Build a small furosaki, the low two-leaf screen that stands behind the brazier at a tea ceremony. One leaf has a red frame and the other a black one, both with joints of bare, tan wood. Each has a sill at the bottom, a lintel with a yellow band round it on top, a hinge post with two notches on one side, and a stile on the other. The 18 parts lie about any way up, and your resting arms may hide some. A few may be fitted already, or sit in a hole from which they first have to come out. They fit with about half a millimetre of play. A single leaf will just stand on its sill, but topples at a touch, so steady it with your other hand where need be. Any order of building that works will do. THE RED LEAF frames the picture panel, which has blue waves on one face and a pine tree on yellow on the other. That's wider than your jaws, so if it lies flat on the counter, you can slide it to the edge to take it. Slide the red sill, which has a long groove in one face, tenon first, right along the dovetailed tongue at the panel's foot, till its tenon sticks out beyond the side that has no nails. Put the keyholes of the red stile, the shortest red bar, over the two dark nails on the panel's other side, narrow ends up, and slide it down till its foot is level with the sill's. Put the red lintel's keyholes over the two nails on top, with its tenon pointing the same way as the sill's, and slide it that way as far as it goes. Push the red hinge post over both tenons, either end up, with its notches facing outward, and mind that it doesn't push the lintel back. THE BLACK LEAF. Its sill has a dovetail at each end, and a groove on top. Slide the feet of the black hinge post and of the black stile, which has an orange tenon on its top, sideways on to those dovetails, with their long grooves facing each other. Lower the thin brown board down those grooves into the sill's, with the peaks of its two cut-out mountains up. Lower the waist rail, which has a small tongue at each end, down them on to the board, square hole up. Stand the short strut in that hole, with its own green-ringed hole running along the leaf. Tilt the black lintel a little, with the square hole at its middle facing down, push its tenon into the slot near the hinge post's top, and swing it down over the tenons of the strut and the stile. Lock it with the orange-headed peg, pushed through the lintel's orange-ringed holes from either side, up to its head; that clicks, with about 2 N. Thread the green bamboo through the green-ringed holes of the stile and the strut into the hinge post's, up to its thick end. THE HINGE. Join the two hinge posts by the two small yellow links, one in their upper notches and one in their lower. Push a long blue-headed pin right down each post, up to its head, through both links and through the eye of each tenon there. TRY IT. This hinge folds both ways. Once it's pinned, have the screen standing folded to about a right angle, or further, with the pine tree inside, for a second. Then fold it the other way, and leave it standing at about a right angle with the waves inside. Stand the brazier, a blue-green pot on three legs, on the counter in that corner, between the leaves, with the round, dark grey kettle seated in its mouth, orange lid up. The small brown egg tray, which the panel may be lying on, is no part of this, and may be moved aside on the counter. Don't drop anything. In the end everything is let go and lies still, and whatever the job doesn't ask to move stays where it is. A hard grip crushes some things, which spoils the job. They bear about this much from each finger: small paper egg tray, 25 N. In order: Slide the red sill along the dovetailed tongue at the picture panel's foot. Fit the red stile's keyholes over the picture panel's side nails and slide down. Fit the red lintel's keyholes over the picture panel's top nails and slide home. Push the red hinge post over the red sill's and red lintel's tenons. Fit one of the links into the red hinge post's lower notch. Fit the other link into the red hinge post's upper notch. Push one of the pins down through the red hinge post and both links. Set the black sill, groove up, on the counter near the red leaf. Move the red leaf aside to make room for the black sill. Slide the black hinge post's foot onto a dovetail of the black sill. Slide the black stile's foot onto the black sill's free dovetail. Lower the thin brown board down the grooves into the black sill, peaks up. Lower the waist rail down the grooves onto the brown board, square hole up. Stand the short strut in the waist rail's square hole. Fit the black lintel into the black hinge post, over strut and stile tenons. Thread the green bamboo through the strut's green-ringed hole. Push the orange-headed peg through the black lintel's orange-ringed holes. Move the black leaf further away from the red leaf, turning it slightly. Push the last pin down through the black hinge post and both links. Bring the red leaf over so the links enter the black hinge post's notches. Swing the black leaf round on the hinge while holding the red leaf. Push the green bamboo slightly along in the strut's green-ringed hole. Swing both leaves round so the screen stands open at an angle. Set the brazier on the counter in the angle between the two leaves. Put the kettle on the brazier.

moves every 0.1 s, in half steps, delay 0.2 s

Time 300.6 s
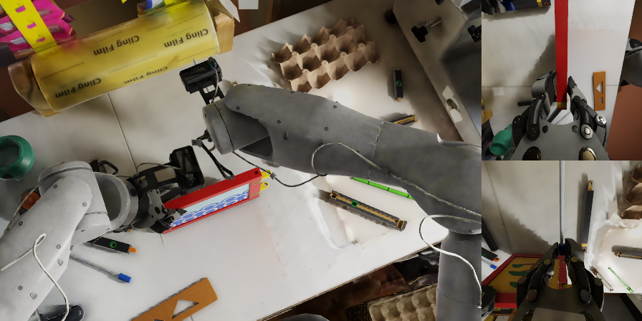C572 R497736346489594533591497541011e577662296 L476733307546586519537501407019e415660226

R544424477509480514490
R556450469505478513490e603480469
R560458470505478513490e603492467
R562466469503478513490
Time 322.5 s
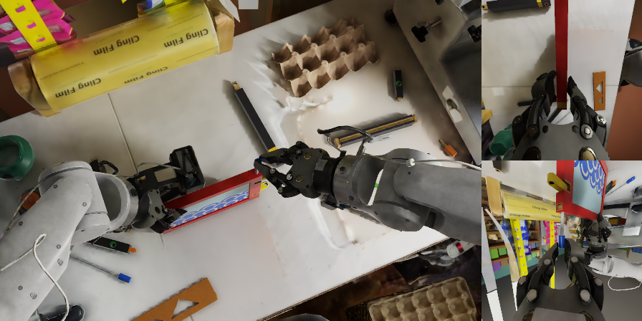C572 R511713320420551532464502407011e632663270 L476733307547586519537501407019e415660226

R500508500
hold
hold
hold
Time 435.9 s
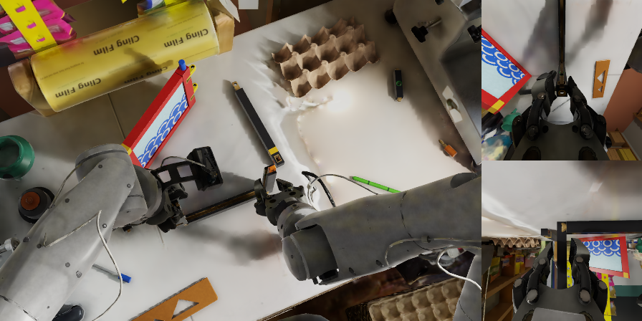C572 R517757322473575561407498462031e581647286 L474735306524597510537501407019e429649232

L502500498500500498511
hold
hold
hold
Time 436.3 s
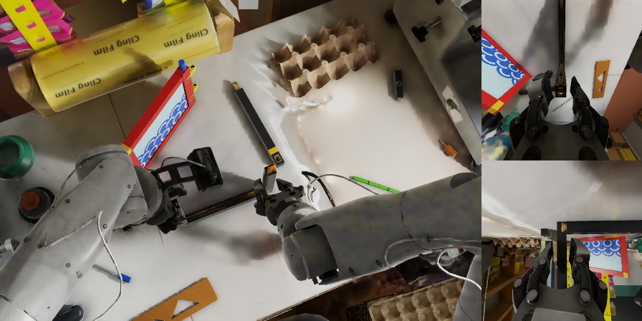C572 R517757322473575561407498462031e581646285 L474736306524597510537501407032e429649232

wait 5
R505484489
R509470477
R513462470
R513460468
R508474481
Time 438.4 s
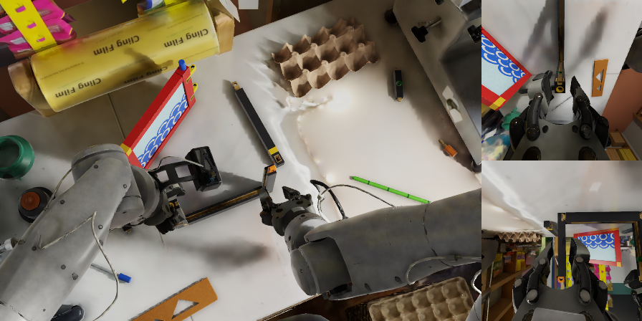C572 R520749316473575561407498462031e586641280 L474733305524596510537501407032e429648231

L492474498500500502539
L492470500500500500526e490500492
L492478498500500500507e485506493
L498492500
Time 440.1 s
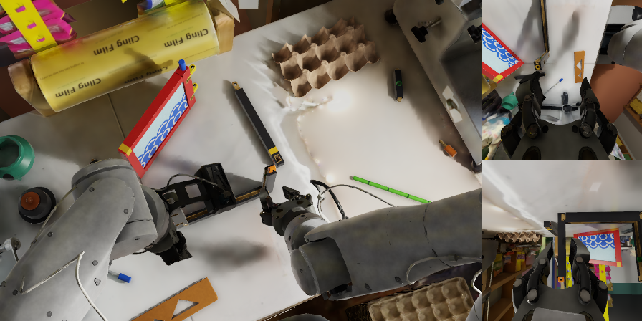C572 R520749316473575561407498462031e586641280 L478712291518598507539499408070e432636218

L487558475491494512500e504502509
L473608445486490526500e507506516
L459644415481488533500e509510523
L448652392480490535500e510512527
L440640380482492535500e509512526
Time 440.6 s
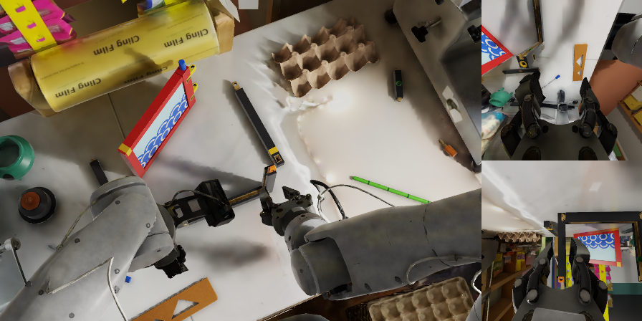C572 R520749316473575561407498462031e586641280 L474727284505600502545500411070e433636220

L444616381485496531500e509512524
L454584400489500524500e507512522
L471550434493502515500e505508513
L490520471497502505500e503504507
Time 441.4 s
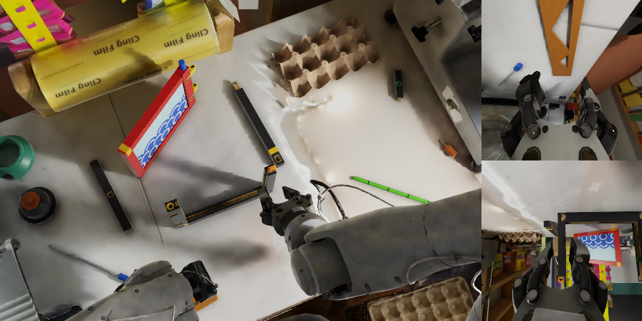C572 R520749316473575561407498462031e586641280 L460757256477597490549503413070e435639226

L498510500
L496516499
L497518495498498502500
L497516495
L497516497
L496514499
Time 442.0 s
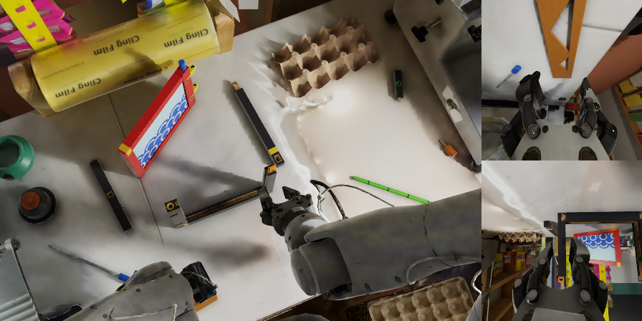C572 R520749316473575561407498462031e586641280 L460759256477597490549503413070e435640228

L498512500
L498512502
L498510502
L496510499
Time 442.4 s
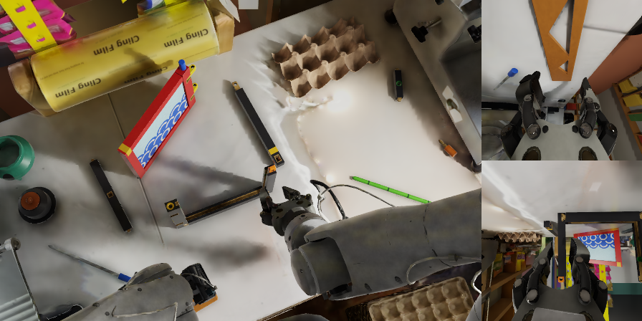C572 R520749316473575561407498462031e586641280 L459762256477597490549502413070e435641229

L496510499
L496510499
L498510500
L498510500
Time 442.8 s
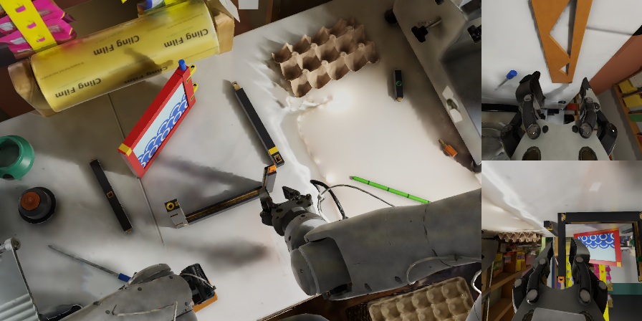C572 R520749316473575561407498462031e586641280 L459764256477597490549503413070e435642230

L498510500
L496510499
L496510499
L498508500
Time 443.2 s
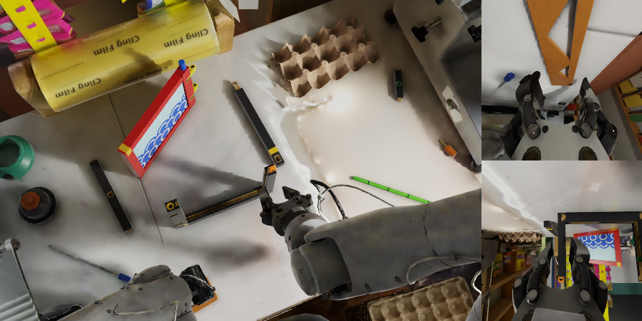C572 R520749316473575561407498462031e586641280 L458765255477597490549502413070e435643231

L500506500498500500464
L500502502500500500464
L498502502500500500476
L498502500500500500490
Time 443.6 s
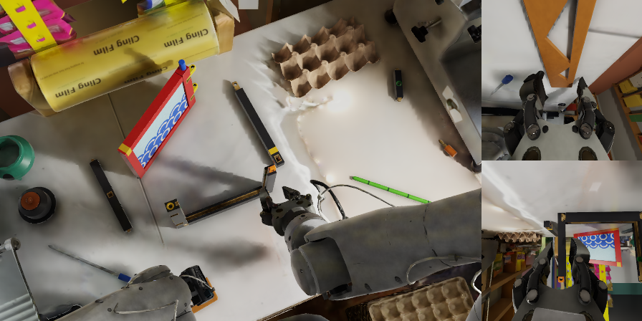C572 R520749316473575561407498462031e587641280 L458766255477597489549502413052e435644232

L498500500500500500490
L498500500500500500490
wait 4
R500454500499508506494
R500408500497518512494
R493376505500522516500
R493374505500522516500e545454416
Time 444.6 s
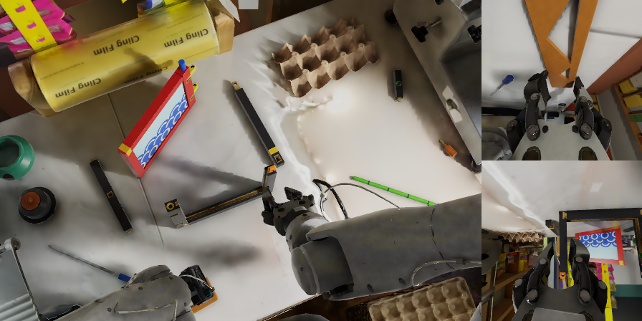C572 R521744316475576561406496467028e589639277 L458767255477597489549502413045e435644232

R493386513498524518500e526458418
R494396519500528518500
R495428523498530520500
R492456525496530520500
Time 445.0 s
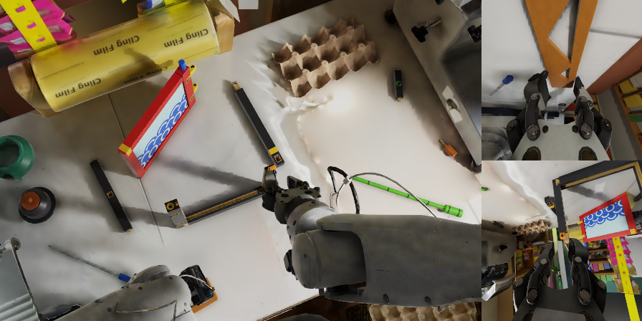C572 R520722316478575562402484485026e597632263 L458767255477597489549502413045e435644232

R494476527494532519500e469480475
R494482527494532519500e462480475
R499484531496532518500
R497486530494530517500
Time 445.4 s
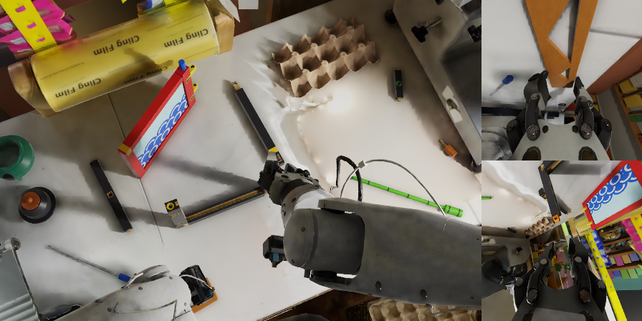C572 R519714320481576562405469509026e595629258 L458767255477597489549502413045e435644232

R498488528492530517500
R498488528492532519500
R498488526490532518500
R498488526490530518500
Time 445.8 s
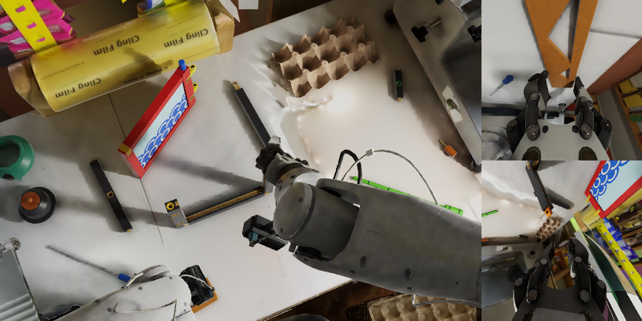C572 R518712325485577562415458531026e591627256 L458767255477597489549502413045e435644232

R496488528490530518500
R498488528488530518500
R498488528488530518500
R498488528490530518500
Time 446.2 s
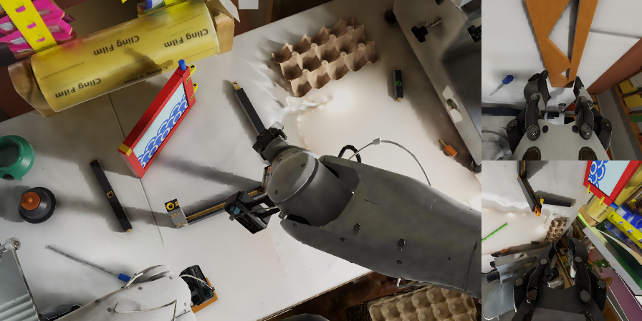C572 R518709329487581558431451553026e588627257 L458767255477597489549502413045e435644232

R498490528487530520500
R498490528486530519500
R500488529486528519500
R498490528486526519500
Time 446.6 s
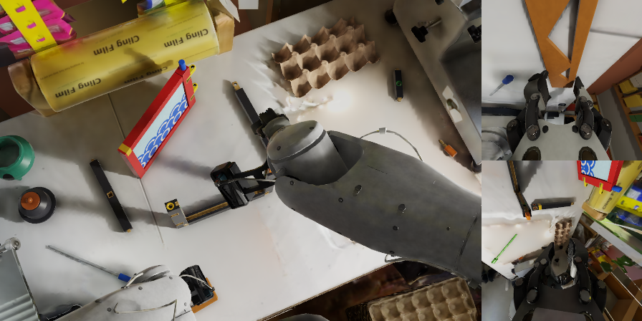C572 R517707334487584552452449571026e585627259 L458767255477597489549502413045e435644232

R500490527484528519500
R500490527482528518500
R498490528484526519500
R500490529484526519500
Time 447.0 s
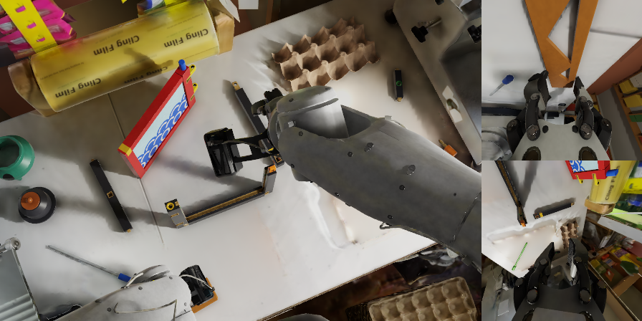C572 R516705338483588544474453584026e584629262 L458767255477597489549502413045e435644232

R500490527481526520500
R500490529481526522500
R500492529479524522500
R500492529479522522500
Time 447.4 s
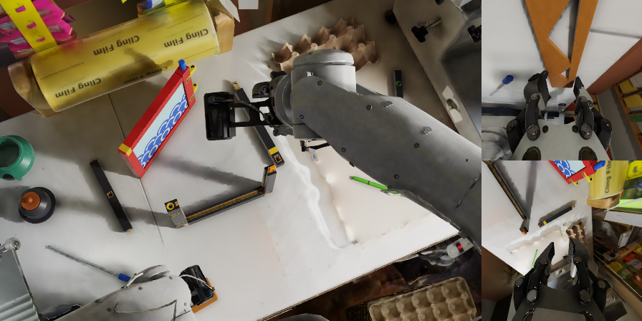C572 R515702343477591535497463593026e584631266 L458767255477597489549502413045e435644232

R500492527481520520500
R501494523482518517500
R502496519487514513500
R502498517487512512500
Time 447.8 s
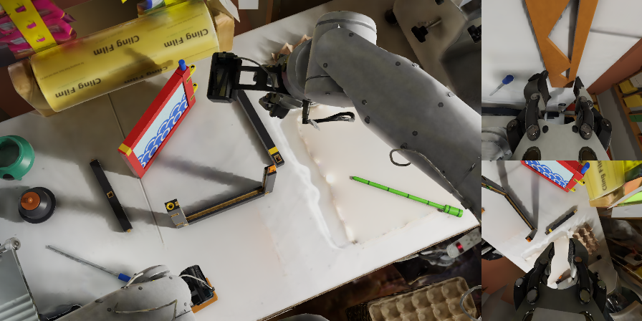C572 R514700347467591526516478596026e585634271 L458767255477597489549502413045e435644232

R503498515485514513500
R501496515484514515500
R502498511492508508500
R500500508489510512500
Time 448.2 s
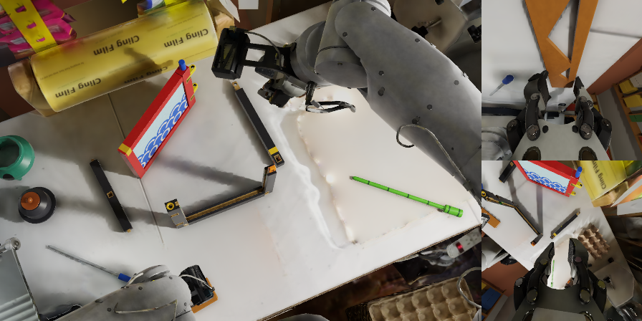C572 R514699350460590520526491596026e586637275 L458767255477597489549502413045e435644232

R499498506481516520500
R503500507476518525500
R503502505476516525500
R503504503487510513500
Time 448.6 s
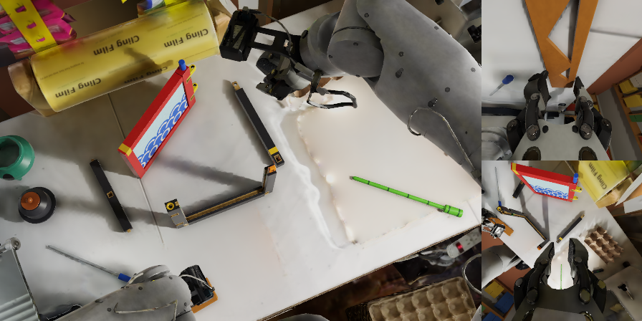C572 R513698351451586514535505594026e589640278 L458767255477597489549502413045e435644232

R503504503497504503500
hold
hold
hold
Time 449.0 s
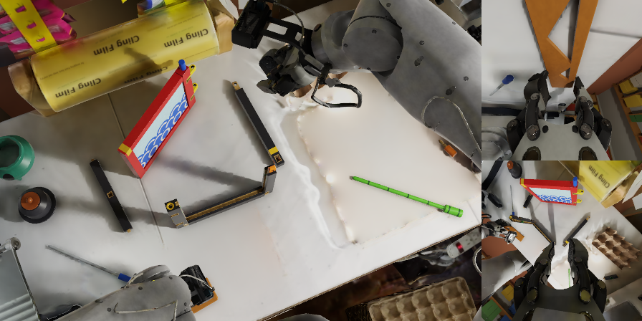C572 R513699351444582510539516591026e592642280 L458767255477597489549502413045e435644231

L500488500
L500476500
L500470502
L502468502
L502468502
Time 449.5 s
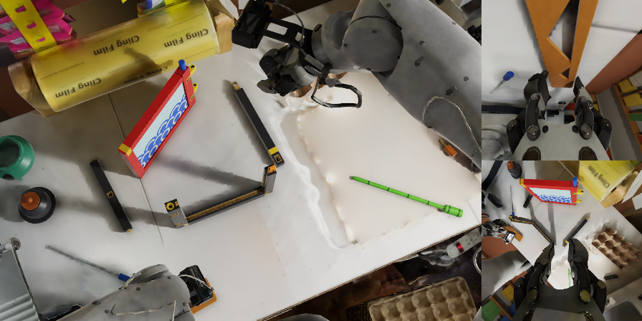C572 R513699351444582510540515591026e592642280 L458764255477597489549502413045e435642230

L502478502
L502490502
hold
hold
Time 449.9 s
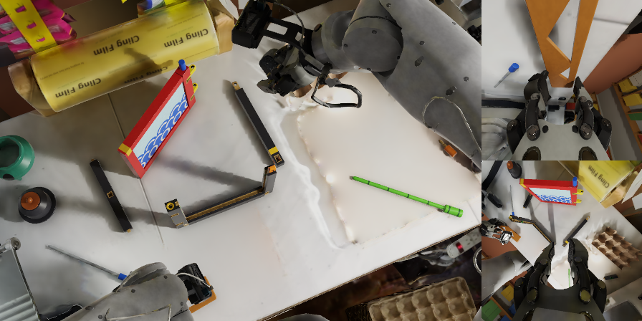C572 R513699351444582510540515591026e592642280 L458759255477597489549502413045e434640227

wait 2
L507482524506508499490e499496494
L525432581524524501490e493486478
L542364644548538506490e487478458
L553310667563544510490e485474448
L553296643563538512490e485476448
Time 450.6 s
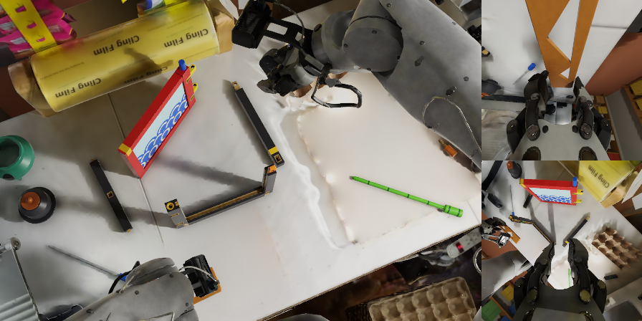C572 R513699351444582510540515591026e592642280 L460750266474597503538513408045e433638224

L536346588545522508490e492484463
L517430534520508502490e496492483
L504486509
L500500502
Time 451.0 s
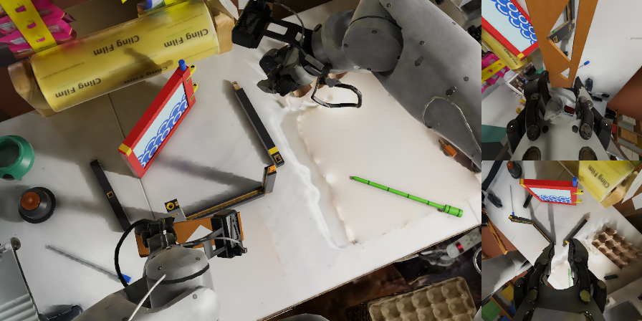C572 R513699351444582510540515591026e592642280 L468717289473587542516547413044e431634215

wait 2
L498500510502500500490e502502502
L496500528508500500490e504502509
L492502556516498501490e510504519
L487504579524498503490e516506530
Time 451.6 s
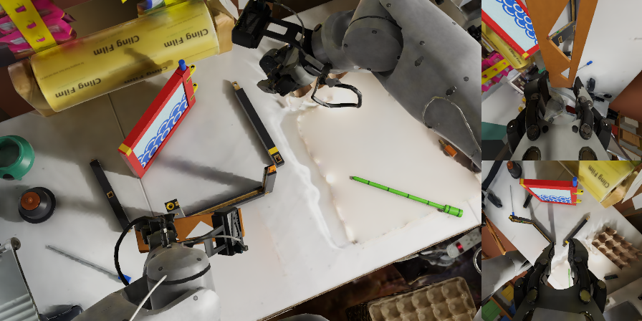C572 R513699351444582510540515591026e592642280 L468716291473585544516549414044e431634216

L486502599530500504490e520510537
L485498613534502505490e525512542
L489492625539508509490e529516545
L492486629543514511490e530520548
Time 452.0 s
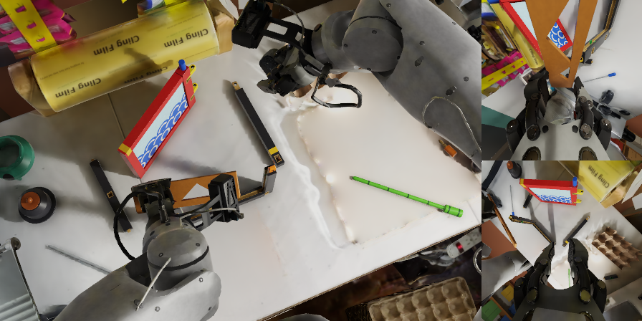C572 R513699351444582510540515591026e592642280 L466715309471574560514566426044e435636221

L505482626544520514490e532522548
L517478620544526516490e534524549
L534478608541532519490e537528547
L547480592536536520490e535528545
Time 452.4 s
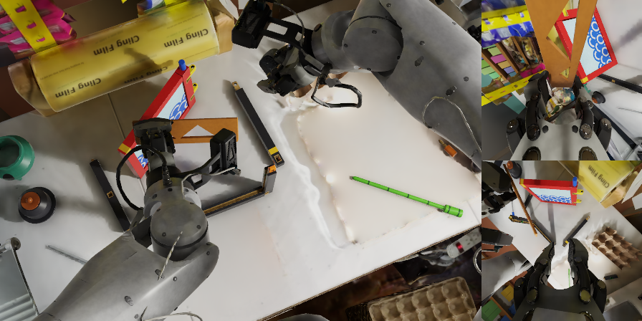C572 R513699351444582510540515591026e592642280 L467710336475547585500587451044e441639230

L564484573533540519490e534528540
L568490556528540521490e531528536
L567498539522536519490e528526531
L560502525517532516490e523522524
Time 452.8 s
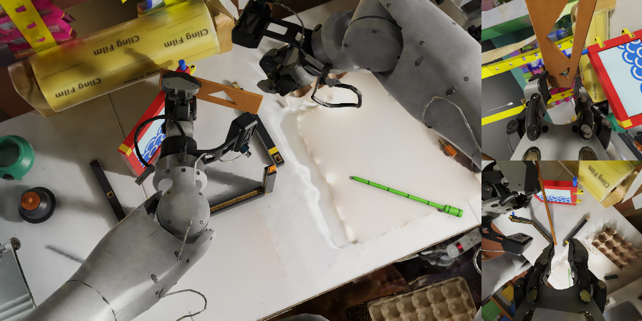C572 R513699351444582510540515591026e592642280 L479704354497520598478595480044e447644238

L548504515512524511490e517516516
L527506508507514508490e510510510
L512506503503506503490e505506505
hold
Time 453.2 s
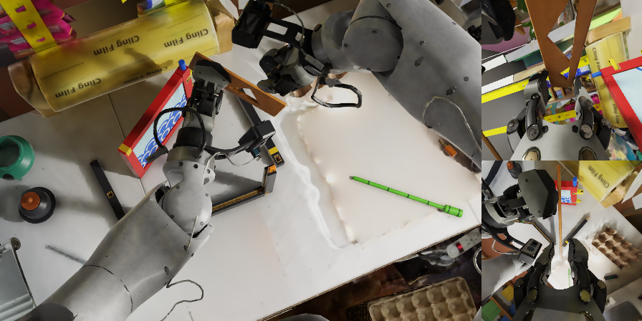C572 R513699351444582510540515591026e592642280 L490703359516508598466594497044e452648242

hold
hold
hold
hold
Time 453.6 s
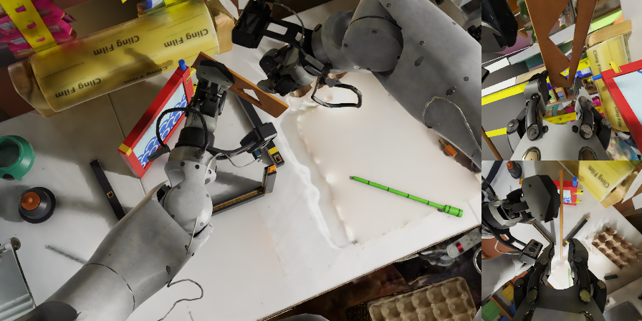C572 R513699351444582510540515591026e592642280 L491704359517507598465594499044e452648243

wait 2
R492512500
R485522503
R484528500
R486524499
R490516498
R492512500
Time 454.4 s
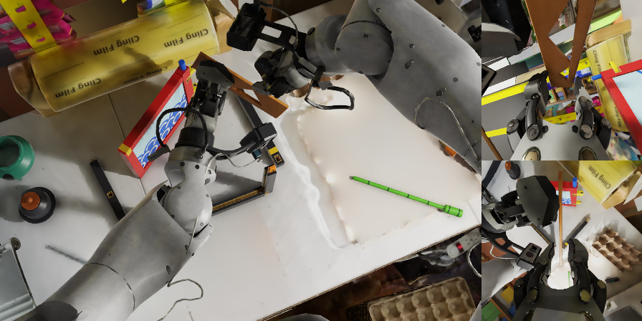C572 R511702352444582511540515590026e591643281 L491704359517507598465594499044e452649243

R490512500
R490512500
R490512500
R490514500
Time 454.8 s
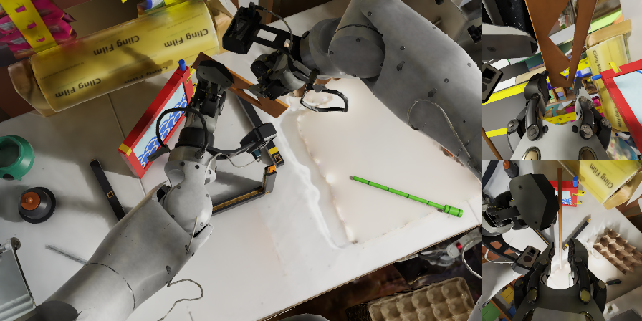C572 R510704352444582511540515590026e590643282 L491704359517507598465594499044e452649243

R492512498
R494506499500500498474
R496502499500500498474
R497500497500498500486
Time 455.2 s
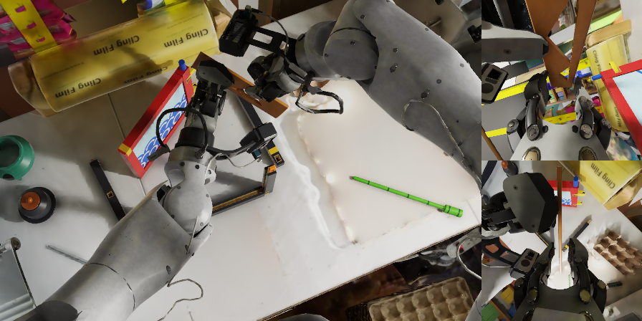C572 R508706352444582511540515590020e589644282 L491704359517507598465594499044e452649243

R498502500500500500494
R498502500500500500494
R500500500500500500494
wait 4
L500500500500500500514
L500500500500500500514
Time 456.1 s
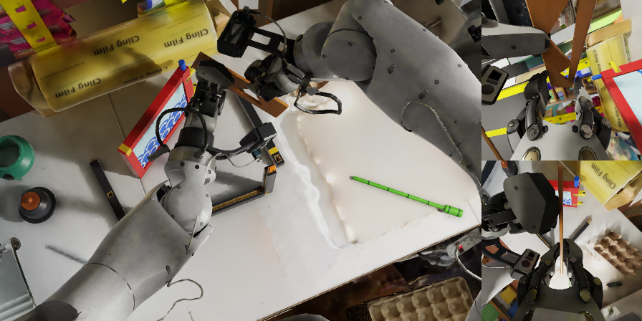C572 R508707352444582511540515590006e588644282 L491704359517507598465594499044e452649243

L500500500500500500510
hold
hold
hold
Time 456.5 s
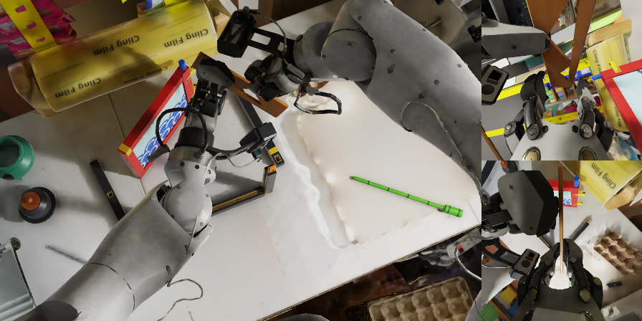C572 R508707352444582511540515590006e588644282 L491704359517507598465594499056e452648243

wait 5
L500498492
L497498485
L496496483
L493496484
L495496487
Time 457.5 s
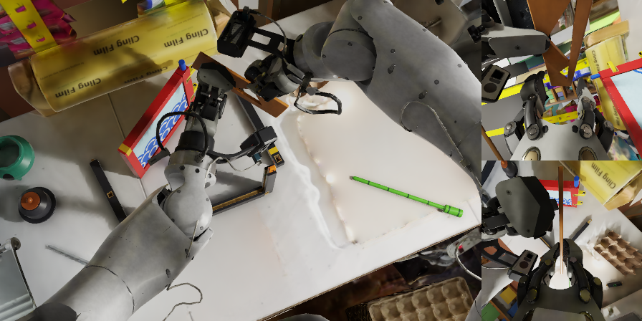C572 R508707352444582511540515590006e588644282 L491704358518508598465594499056e452648242

L494496489
L494496490
L493496492
L493496492
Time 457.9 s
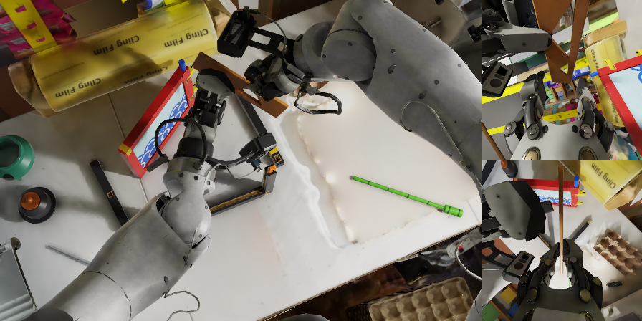C572 R508707352444582511540515590006e588644282 L491704355518508598465594499056e451646241

L494496490
L494498490
L494498490
L496496491
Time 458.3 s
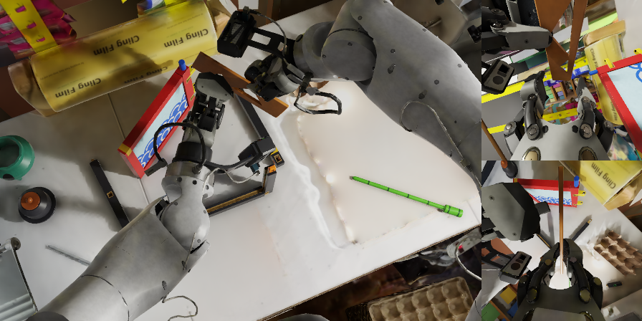C572 R508707352444582511540515590006e588644282 L490704353518508598465594499056e451645240

L496496491
L495496493
L493498492
L494496490
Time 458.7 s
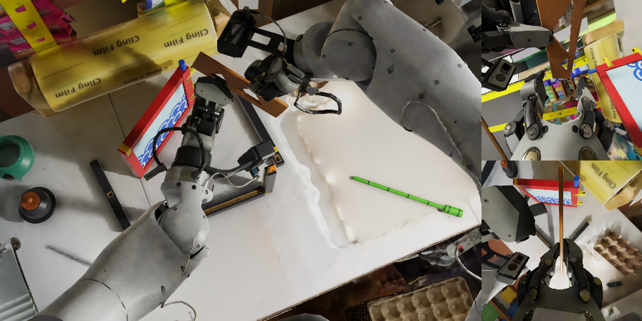C572 R508707352444582511540515590006e588644282 L490704351518508598465594499056e451644239

L494496490
L495496495
L496498499
L496498501
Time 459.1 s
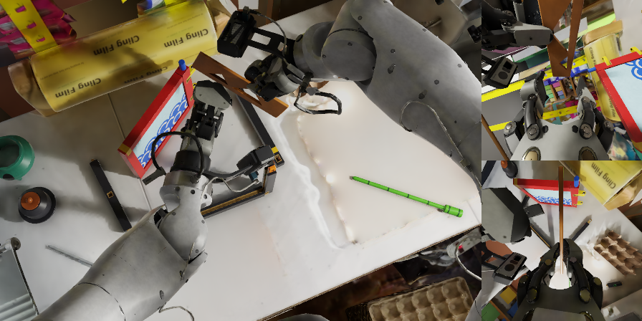C572 R508707352444582511540515590006e588644282 L490703350518508598465594499056e450643238

L496498501
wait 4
L491496504498498500500e497498497
L462486512496490499500e490492490
L424472520492478498500e480484479
L392458523487470493500e470478467
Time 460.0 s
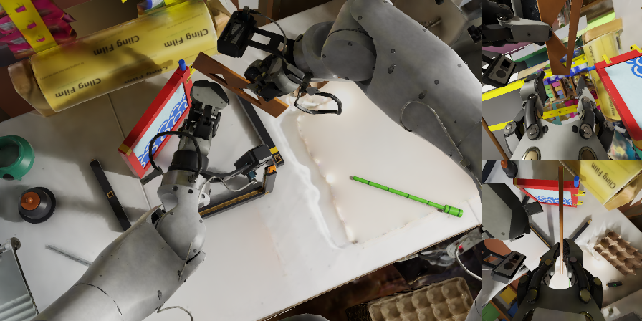C572 R508707352444582511540515590006e588644282 L487703350516509598465594497056e449643237

L373446517483466486500e462474457
L365440507480466477500e458472448
L370436494478468469500e456472441
L383436481476472462500e455476437
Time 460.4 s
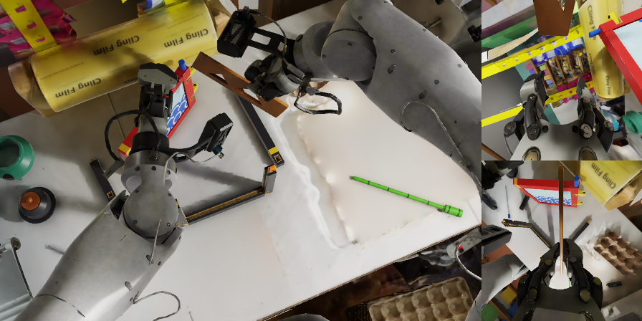C572 R508707352444582511540515590006e588644282 L464696353495521598474594478056e443639231

L406434469479478454500e455480435
L434430463484486449500e459484436
L460430458487494448500e462488438
L478428460491498449500e467492444
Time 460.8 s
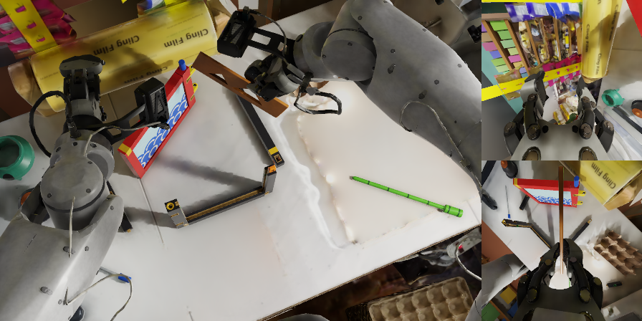C572 R508707352444582511540515590006e588644282 L443686348487542590508591459056e434634219

L489434465495502456500e473496453
L498446473499504467500e481498465
L500466484500502480500e488500479
L501484494500500492500e495500493
